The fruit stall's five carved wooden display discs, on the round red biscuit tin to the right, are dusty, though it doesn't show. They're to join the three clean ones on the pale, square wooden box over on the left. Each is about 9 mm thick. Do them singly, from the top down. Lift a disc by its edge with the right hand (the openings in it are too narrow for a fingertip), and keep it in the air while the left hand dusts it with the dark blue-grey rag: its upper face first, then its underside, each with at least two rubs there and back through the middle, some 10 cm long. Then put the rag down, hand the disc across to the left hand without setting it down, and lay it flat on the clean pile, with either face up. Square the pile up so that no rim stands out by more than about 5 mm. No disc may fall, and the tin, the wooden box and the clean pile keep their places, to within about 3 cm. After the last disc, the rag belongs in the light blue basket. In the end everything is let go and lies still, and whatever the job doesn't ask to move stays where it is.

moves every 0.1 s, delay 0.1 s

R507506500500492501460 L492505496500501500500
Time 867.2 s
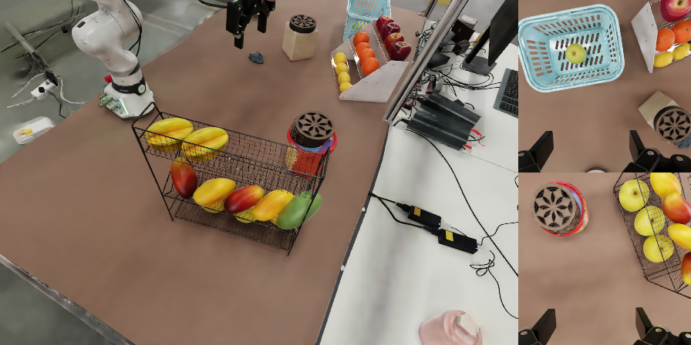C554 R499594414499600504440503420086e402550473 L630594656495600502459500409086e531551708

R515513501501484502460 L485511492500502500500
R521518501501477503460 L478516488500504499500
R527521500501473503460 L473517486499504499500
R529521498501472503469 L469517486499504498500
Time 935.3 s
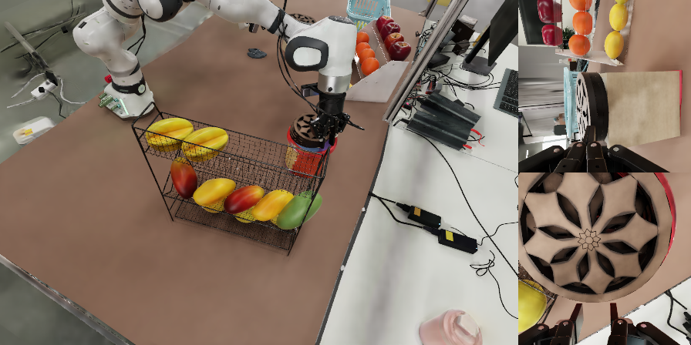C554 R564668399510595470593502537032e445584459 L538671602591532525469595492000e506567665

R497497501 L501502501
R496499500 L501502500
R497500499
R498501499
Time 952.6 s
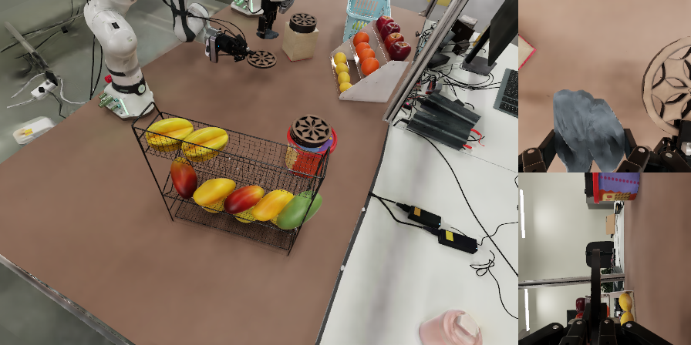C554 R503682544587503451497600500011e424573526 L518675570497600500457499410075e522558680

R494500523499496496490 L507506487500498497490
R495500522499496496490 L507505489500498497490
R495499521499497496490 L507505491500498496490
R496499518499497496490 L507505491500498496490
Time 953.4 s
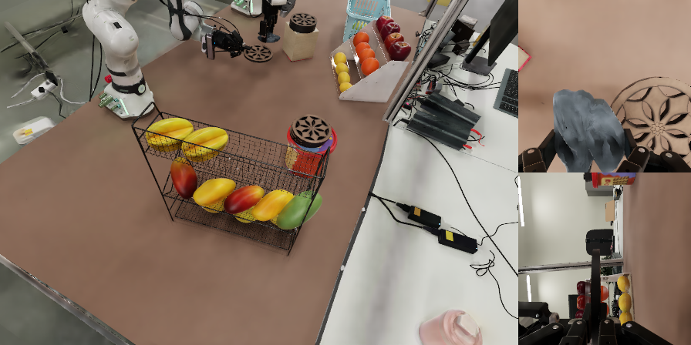C554 R499682553590503457497600501011e423574530 L520677567500600500458500409075e523561676

R497499513498498496490
R498499510498498497490
R500499507498499497490
R501498505498499497490
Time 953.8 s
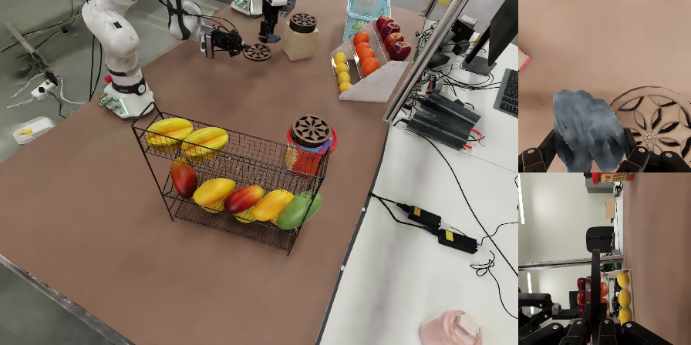C554 R498683555591503458497600501011e422575530 L520677566500600500459500409075e523561676

R502498504498500497490
R502498504498500497490
R501498504498500497490
R501499504499500497490
R501500503
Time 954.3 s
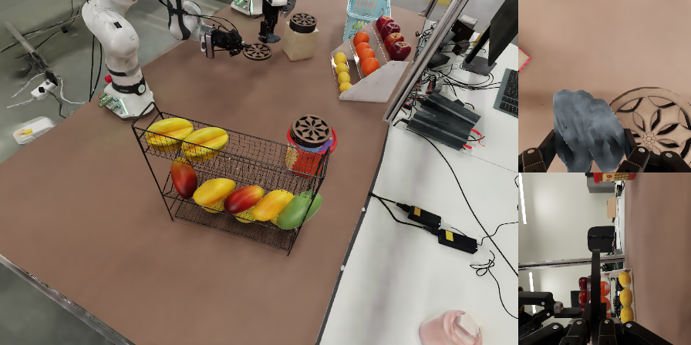C554 R498682556591501458499600500011e423575531 L520677566500600500459500409075e523561676

hold
hold
hold
hold
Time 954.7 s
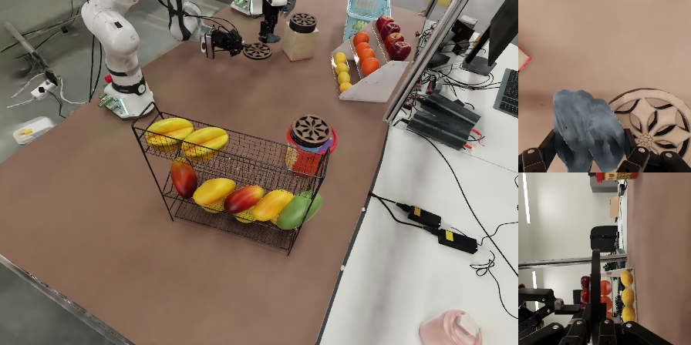C554 R499682557591499458500600499011e423577532 L520677566500600500459500409075e523561676

hold
hold
hold
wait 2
L497516502
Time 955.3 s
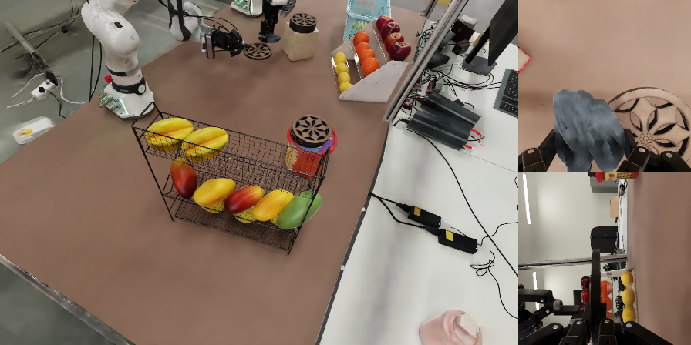C554 R499682557591499458500600499011e423577532 L520676566500600500459500409075e523561676

L496531503
L496535502
L490529483
L486520465
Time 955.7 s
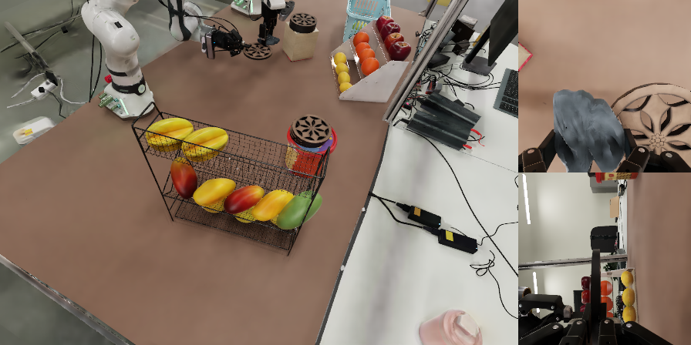C554 R499682557591499458500600500011e423577532 L519681569500600502458502409075e523562675

L482512451497499500490
L479509442
L479510440
L481510440
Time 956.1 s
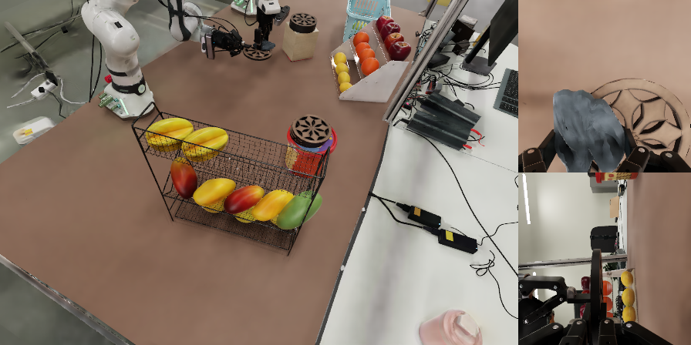C554 R499682556591499458500600499011e423577532 L512683558501600500457500410075e523567668

L483510440
L484510439
L482511439
L484511448
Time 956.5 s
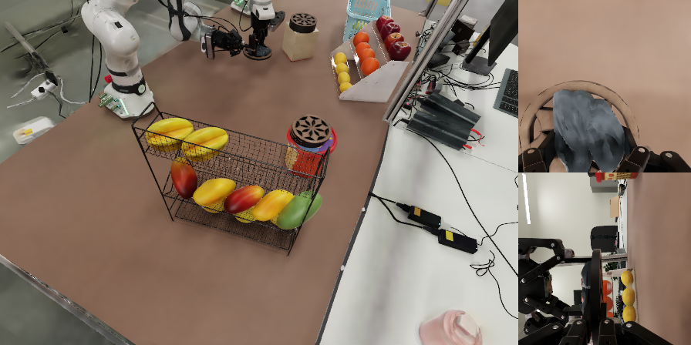C554 R499682557591499458501600500011e423577532 L507682545500600500457500410075e521575659

L497512475
L511512501
L522511522
L527510536
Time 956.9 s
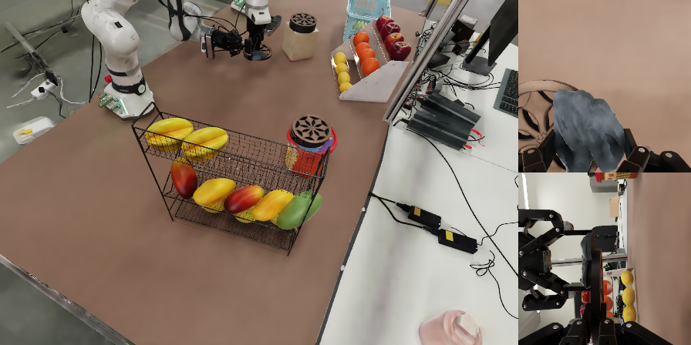C554 R498682557591500459500600500011e423576532 L506683541500600500458500409075e520579656

L527509545
L525508551
L522508555
L520508557
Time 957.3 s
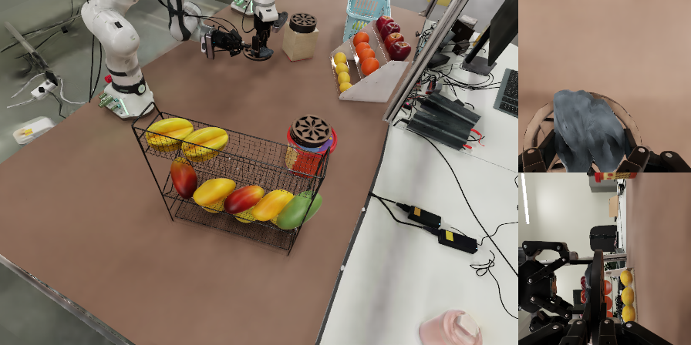C554 R498683557591500459500600500011e423576532 L514684552502600501459501409075e523572663

L519508557
L514507548
L501507520
L489507493
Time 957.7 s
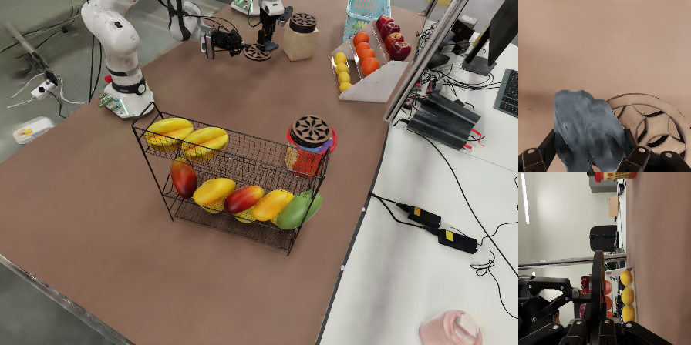C554 R498683557591500459500600500011e423576532 L520684564503600501459502409075e523566670

L479507470498501503490
L474508456498501503490
L474509446499500503490
R499502500 L476510443
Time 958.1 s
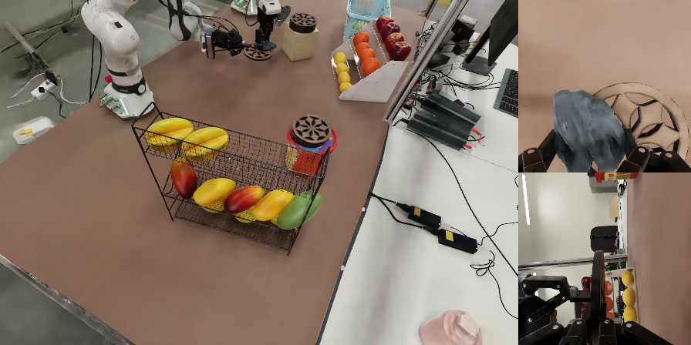C554 R499682556591499458501600500011e423576532 L513683558501600499457500410075e522567668

R498503500 L480511440
R499503501 L482511439
R499502501 L481511438
R500502502 L483511448
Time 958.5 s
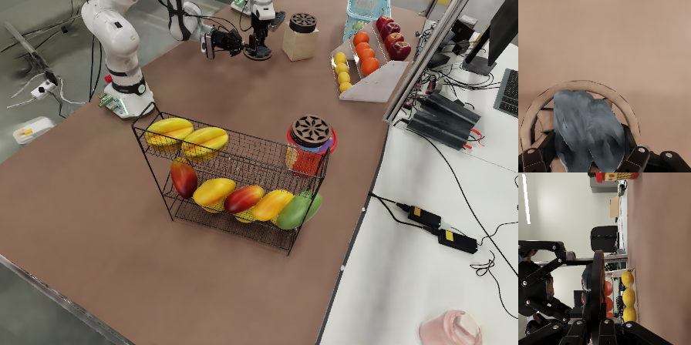C554 R498682556591499458500600500011e422576532 L507683545500600500457500410075e521575659

R500502502 L495512475
R500502502 L509512501
R500502502 L521510522
R500501502 L526508536
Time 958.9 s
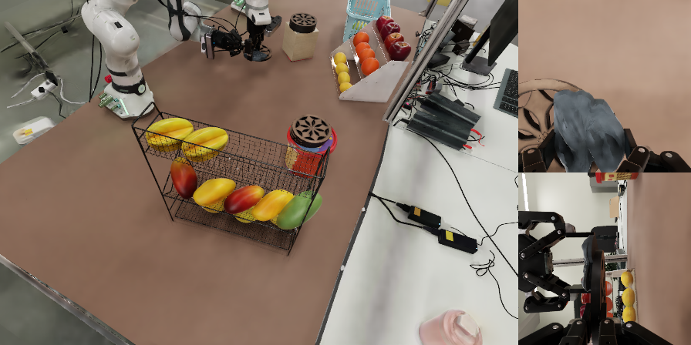C554 R498682556591500459500600500011e423576532 L506684541500600500457500410075e520579656

R501500502 L527508545
L525507551
L522507555
L520507556
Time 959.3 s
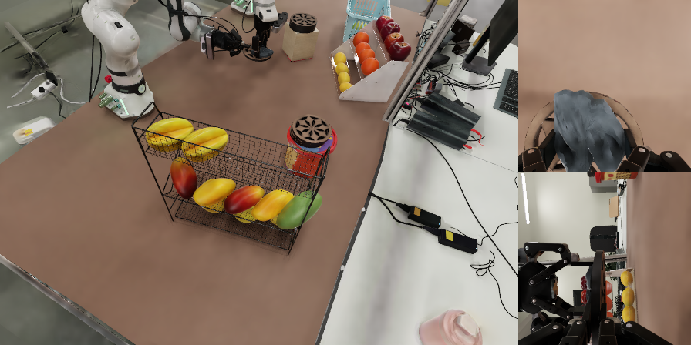C554 R498682556591500459500600500011e423576532 L514684552502600501459501409075e522572663

L519507557
L514507547
L501506520
L488506492
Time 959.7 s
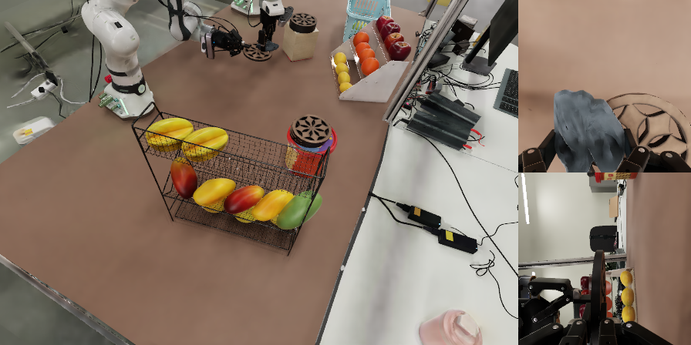C554 R498682557591500459500600500011e423576532 L520684565502600502459502409075e523565670

L478506470498501503490
L474507455498500503490
L474508446
L476509442
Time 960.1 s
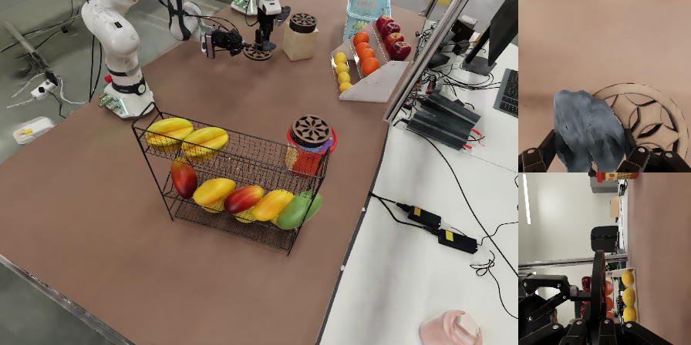C554 R499682557591499458501600499011e423576532 L513683558501600500458500409075e522567668

R499502499 L480510441
R499502500 L483511440
R499502500 L481511439
R499502500 L482511447
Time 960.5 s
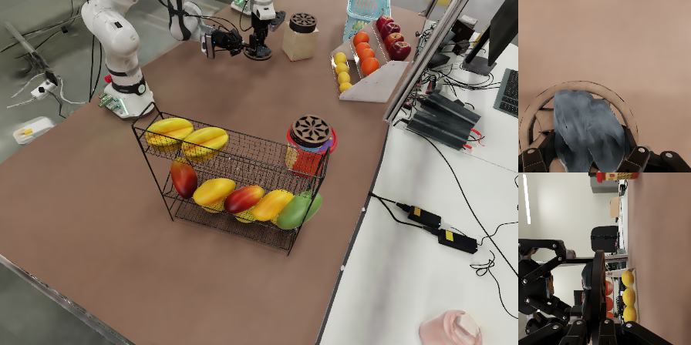C554 R499682557591499458501600499011e423576532 L507682545500600500457500410075e520575659

R499502499520499491490 L489498461
R499502499541499482490 L497485473
R499502499557499474490 L503470480
R499502499565499471490 L504460483
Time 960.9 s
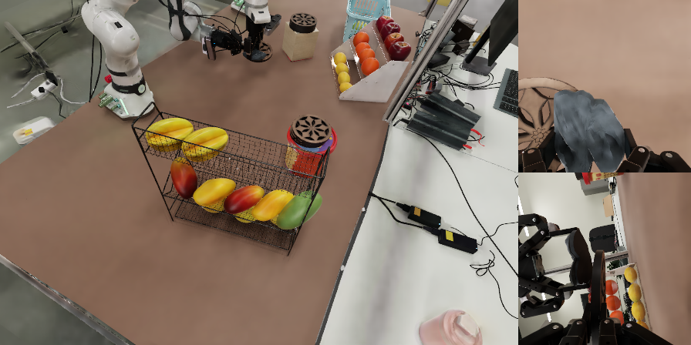C554 R499682557591499458514595528011e423576532 L504679538500600500458500409075e518581654

R499502499549499478490 L502470487
R499503499551499478490 L499470489
R499503499556499475490 L497470492
R499503499565499471490 L497474493
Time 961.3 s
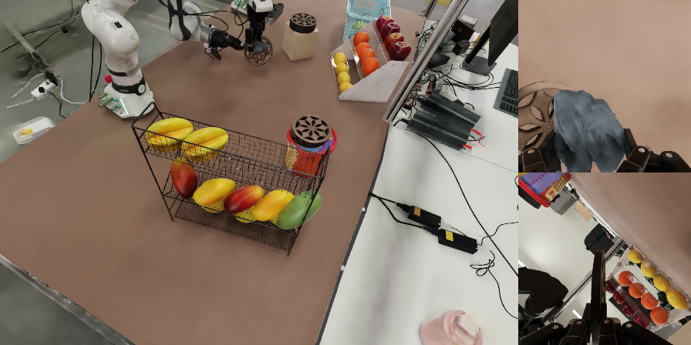C554 R499682557591499458534562571011e423576532 L505668536501600500459500409075e517580654

R499503499569499469490 L497478494
R499504499571499469490 L497490495
R500504500572499468490 L497501495
R500504500572499468490 L497514496
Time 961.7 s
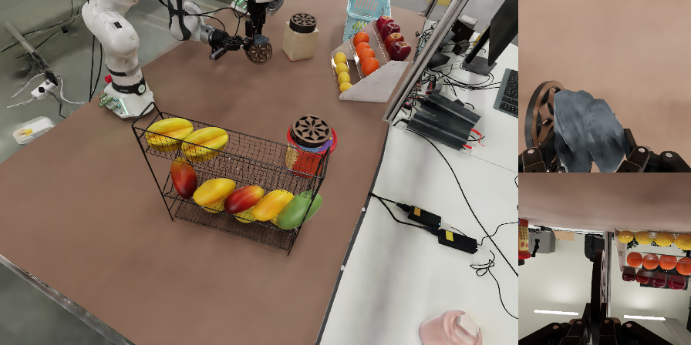C554 R499682557591500458542491590011e423576531 L505662535502600499459500409075e516580654

R500503499572499467490 L497523497
R499503499567499469490 L498531499
R499503499559499473490 L499534499
R499503500550499477490 L500533497
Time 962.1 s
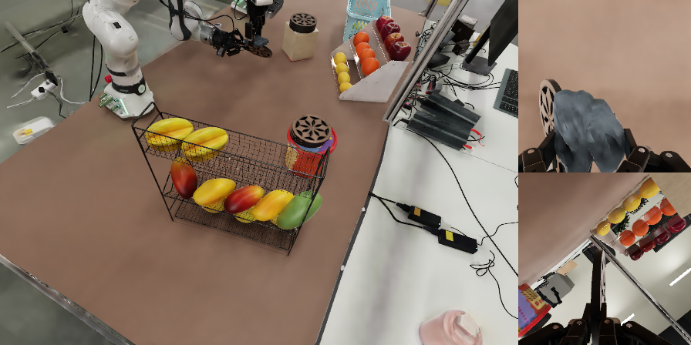C554 R499682557591500458531432567011e424576531 L504665536502600501458502409075e516580654

R499502500536499483490 L501527496
R499502500531499486490 L502523494
R499502499527499487490 L502520494
R499502499526499488490 L502520493
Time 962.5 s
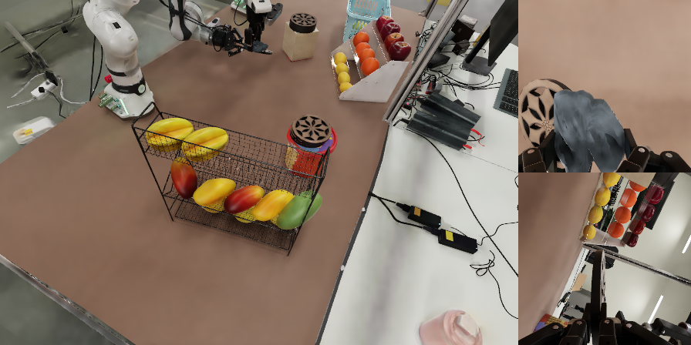C554 R499682558591501458516407533011e425577531 L504671537502600502458502409075e517581654

R499502499525499488490 L501520493
R499502499524499489490 L501520493
R499502499523499489490 L501521492
R499502499519499491490 L501518492
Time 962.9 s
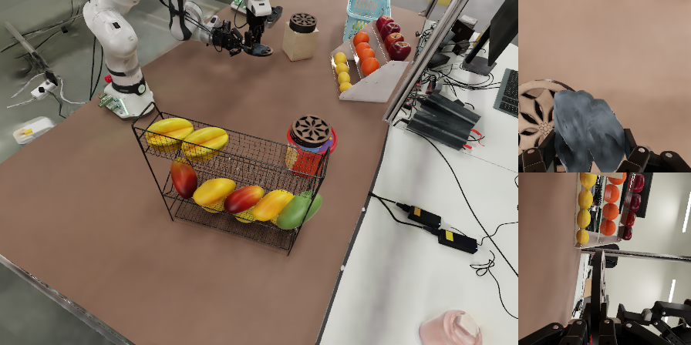C554 R499682558591501458506401511011e425577530 L504674537501600502458502409075e517581653

R499502499513499494490 L502515492
R499502499507499496490 L502513492
R499502499504499498490 L502511492
R498502499503499498490 L502510492
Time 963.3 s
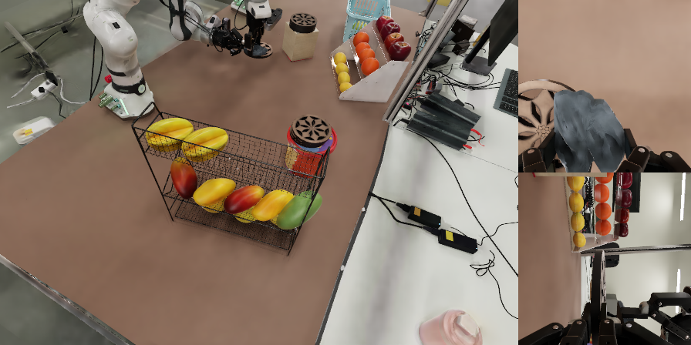C554 R499682557591501458502400503011e425577530 L504675537501600501458502409075e517582653

R498502499503499499490 L501509494
R499502499 L500507496
R499502499 L499504498
hold
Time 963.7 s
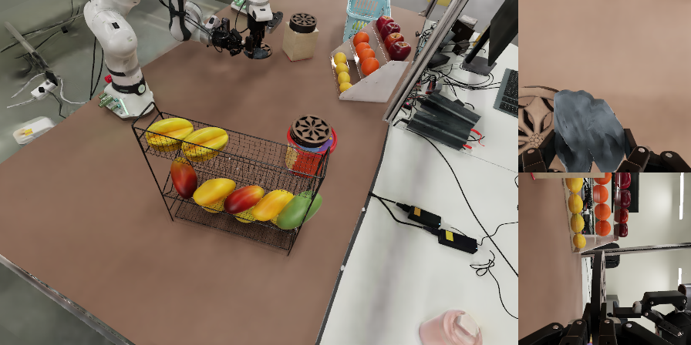C554 R499682557591501459501400501011e426577530 L505678535500600500459500409075e518583652

L499498500
L499497500
L499497501
L500497500
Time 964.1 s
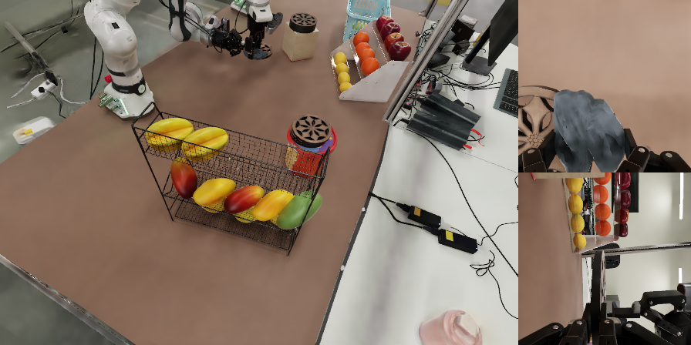C554 R499682557591501459501400500011e426577530 L505678535500600500459500409075e518583652

L500497500
L500497500
L500498500
L500498500
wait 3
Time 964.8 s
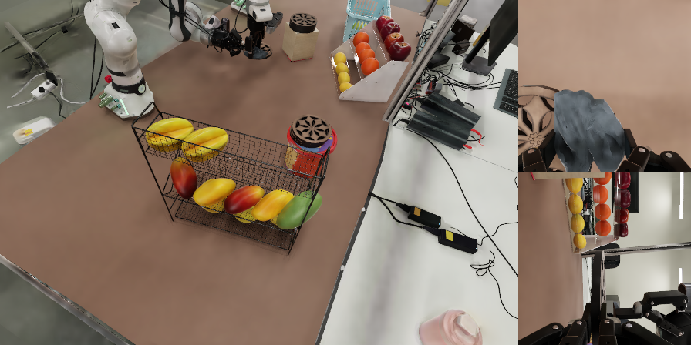C554 R499682557591501459501400500011e426577530 L505678535500600500459499409075e518583652

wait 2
L500515503
L500530504
L500534504
L506529516
L512519528
L517511540
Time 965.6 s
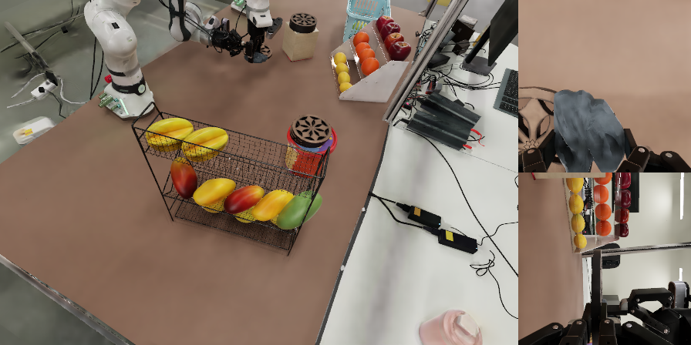C554 R498683557591501459502400500011e426577530 L505685537499600500459500409075e519582653

R502496501 L521506551
R502495501 L523505559
R502495501 L522504562
R502495501 L520504564
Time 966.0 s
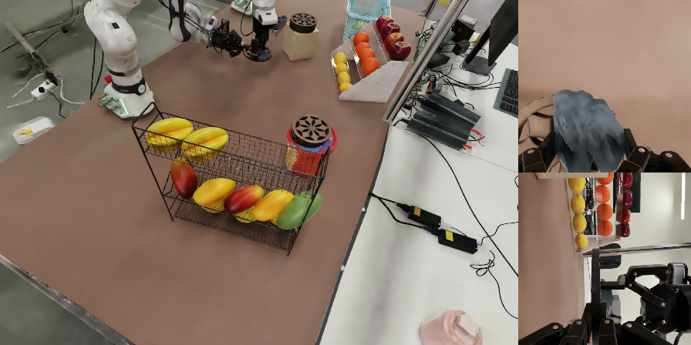C554 R499683557591501459502400500011e427578530 L512685548500600499460499408075e521575660

R501495500 L518505564
R501496500 L516505564
R500497500 L512505554
R500497500 L499506527
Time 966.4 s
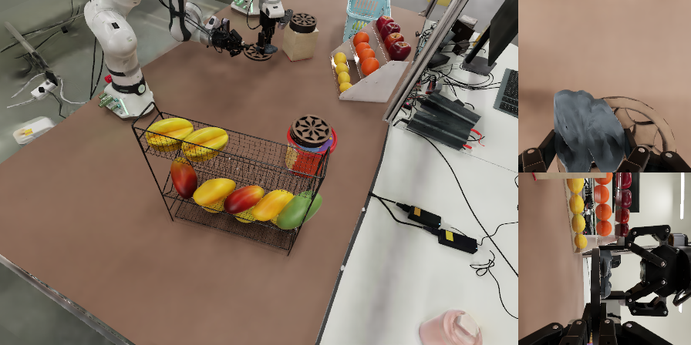C554 R499683557591501459501400500011e426577530 L519685561500600499461499408075e522567668

R500498499 L487506501
L477507479
L473508465
L471509455
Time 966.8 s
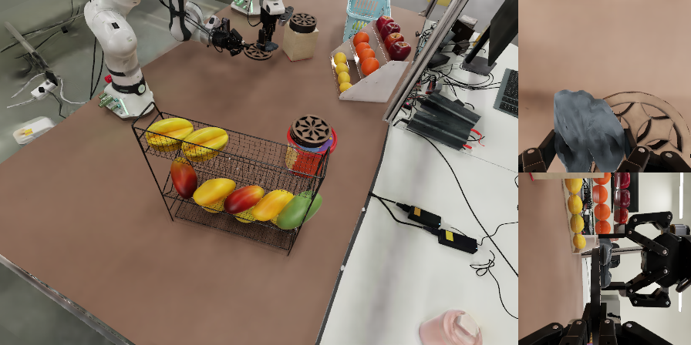C554 R499682557591501459501400500011e426577530 L516683560500600498459498409075e522566669

L474511451
R500501503 L472511444
R501501505 L472511443
R501501504 L477512444
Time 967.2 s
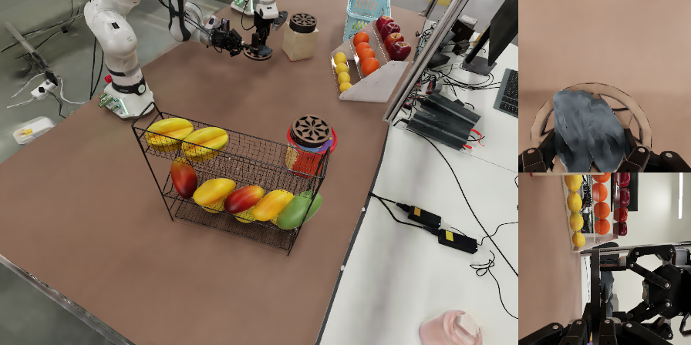C554 R499682557591500459501400501011e426577530 L508683548498600498458498409075e520573661

R501501503 L485512454
R501502502 L498513481
R501501501 L511513507502499497490
L520512527502499497490
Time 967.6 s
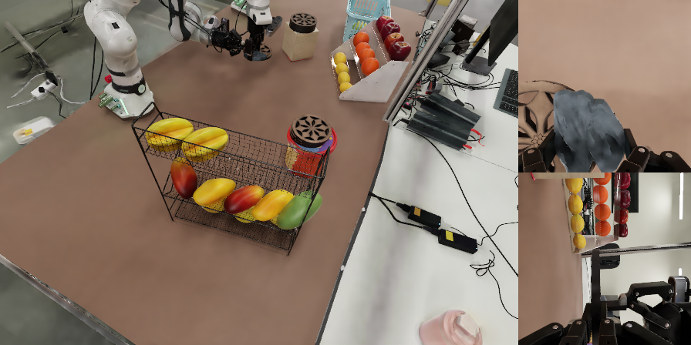C554 R499682557591501459501400500011e426577530 L504683540498600499458498409075e519579655

L525511541501500497490
L528510552
R500499497 L527509558
R500499497 L524508563
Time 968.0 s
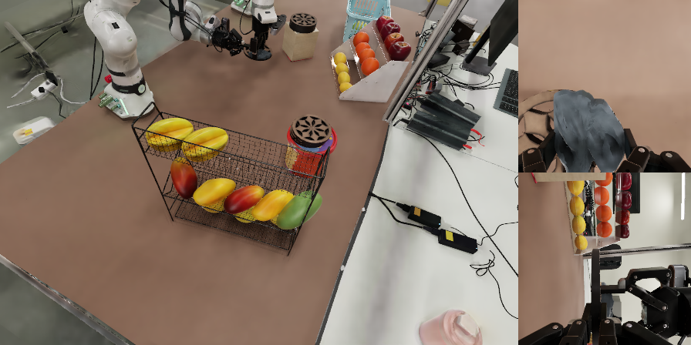C554 R499683558591502460502400500011e426577530 L512684548500600499460499408075e520574660

R500499497 L520508564
R500499497 L518508565
R500499497 L513508556
R500500498 L500508529
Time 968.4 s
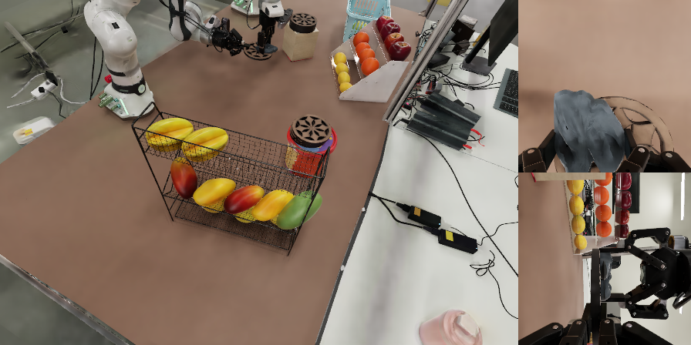C554 R499682558591501459502400500011e426577530 L519684561500600499460499408075e522566668

R499500498 L487508502
L477509480
R499502499 L472510466
R499502500 L471511456
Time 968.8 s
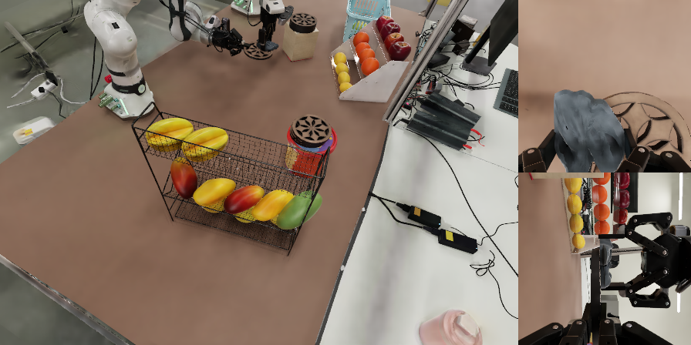C554 R499681557591500459501400501011e426577530 L517683561501600498459498409075e521565670

R499503500 L473513452
R500503503 L472513446
R500503504 L475513445
R500503504 L478513445
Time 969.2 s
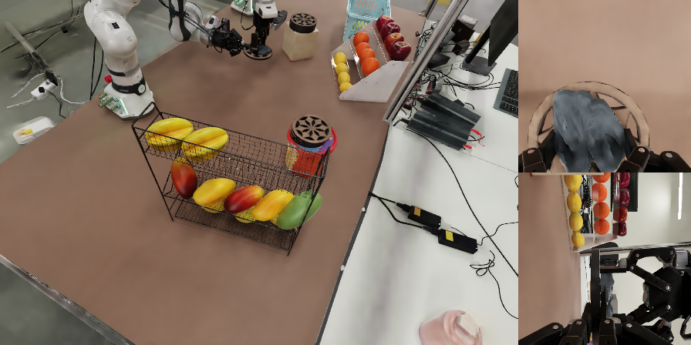C554 R499682556591500459501400502011e426577530 L508683548499600498458498409075e520573661

R501502503 L484513454
R501502503 L497513481
R500502502 L510513507
L520512528502499498490
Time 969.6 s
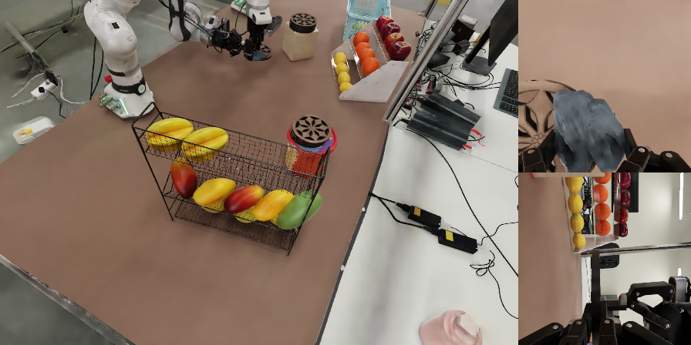C554 R499682557591501459501400501011e426577530 L504684540498600498458498409075e518579656

L525511541
L527509551
R500498498 L525508557
R500498497 L522507561
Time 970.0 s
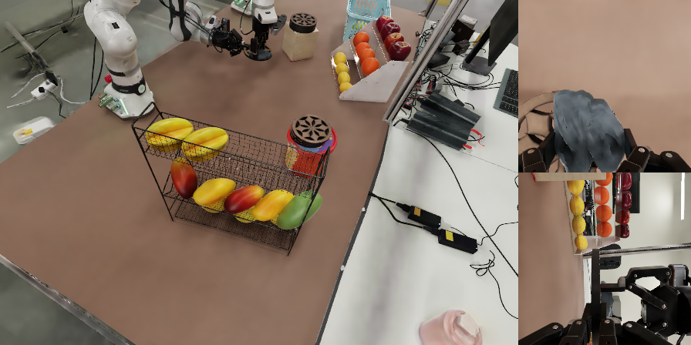C554 R499683558591502459502400500011e426577530 L512685548500600500460500408075e520574660

R500497497 L519507563
R500497497 L517506564
R500498497 L512506555
R500498497 L502503556
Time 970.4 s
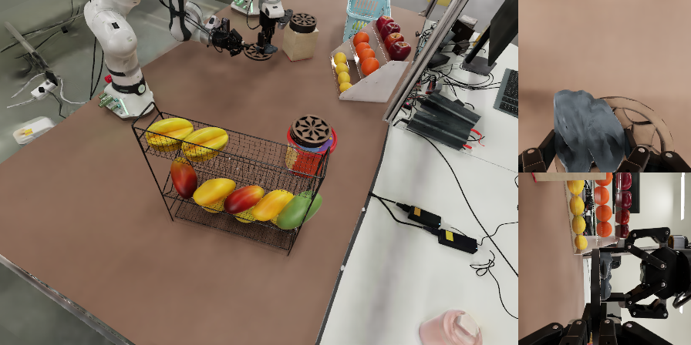C554 R499683558591501459501400500011e426577530 L519685561500600500460500408075e521566669

R499498497 L492500557
R499499498 L486499557
R499499498 L483499560
L483499561
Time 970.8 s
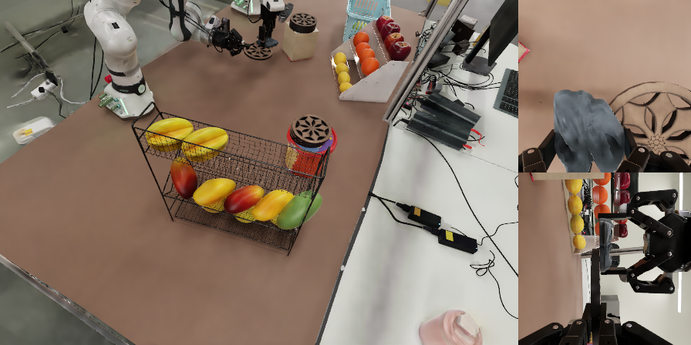C554 R499682558591500459500400500011e426577530 L517683573500600500460500408075e519559678

L485499559
R499502499 L487508557
R499503500 L488516555
R499504500 L489519549
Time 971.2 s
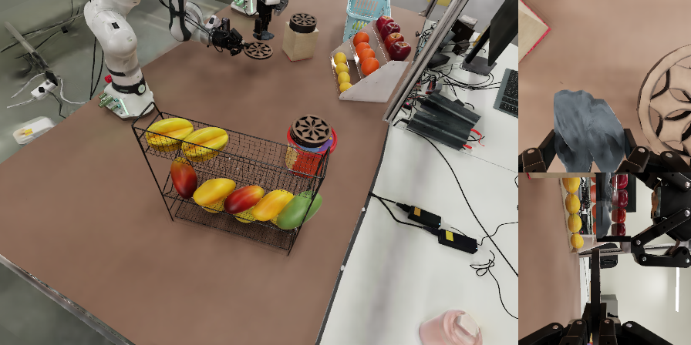C554 R499681557591499459500400501011e426577530 L513684587499600501460501408075e515554686

R499504500 L490529540
R499504501 L491536532
R499504501 L492539525
R500503501 L492544518
